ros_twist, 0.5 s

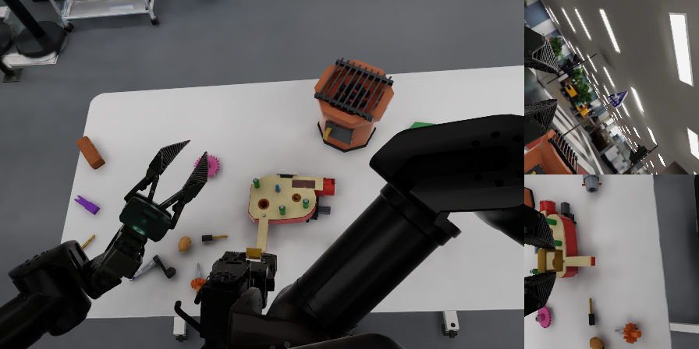R 316 79 158, 49 -3 -87, 7 100 1, 28. L 470 173 275, 77 -59 25, -39 -74 -55, 33. Camera 155 -3 854, 42 9 -90, 3 -100 -9

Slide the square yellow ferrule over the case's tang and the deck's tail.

right_twist: {linear: {x: 0.001, y: -0.001, z: -0.130}, angular: {x: 0.00, y: 0.00, z: 0.00}}
right_gripper: {position: 0.000}
left_twist: {linear: {x: 0.000, y: 0.000, z: 0.000}, angular: {x: 0.00, y: 0.00, z: 0.00}}
left_gripper: {position: 0.033}
